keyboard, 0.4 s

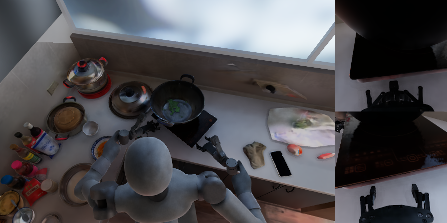R 193 1210 518, -53 38 76, 82 0 57, 70. L -100 1201 648, 77 33 54, 61 -16 -77, 0. Camera 1235, -2 85 53, 100 3 0

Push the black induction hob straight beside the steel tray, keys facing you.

R> a2 w1 e1 L> w5
